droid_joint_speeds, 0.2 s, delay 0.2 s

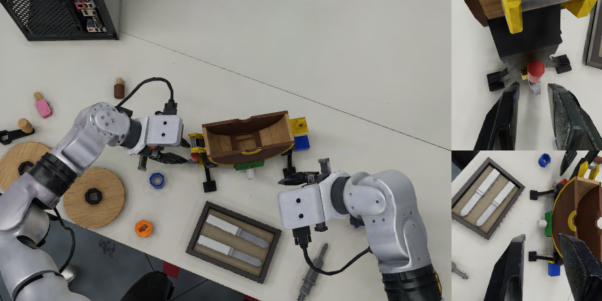R joints -87 -64 60 9 34 -4 80, 296 -60 202, -4 62 -78, 78 51 36, 26. L joints -51 61 -40 17 -31 18 -64, 332 136 69, 20 -69 -70, -96 -28 0, 24. Camera 105 -38 942, 28 11 -95, 37 -93 0

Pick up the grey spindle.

[0.00, 0.00, 0.00, 0.00, 0.00, 0.00, 0.00, 0.68, 0.00, 0.13, 0.05, -0.02, -0.05, -0.01, -0.10, 0.70]
